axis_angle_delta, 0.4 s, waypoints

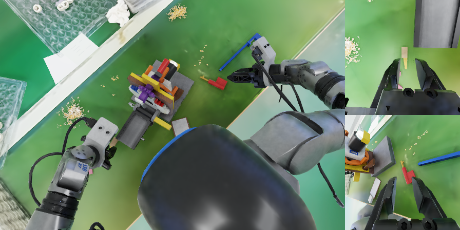R 151 -277 64, 67 45 -59, -3 -78 -62, 27. L 246 99 54, 7 -33 -94, -97 -25 2, 27. Camera 91 14 765, 14 -13 -98, -69 -72 0

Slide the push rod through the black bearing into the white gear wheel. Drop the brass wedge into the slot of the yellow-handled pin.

right position: 0.1 -5.8 -0.4; rotation: -1.00 -0.01 -0.02 13.8; gripper: 2.6
left position: 0.5 0.1 -0.5; rotation: 0.75 -0.66 0.08 1.3; gripper: 2.7
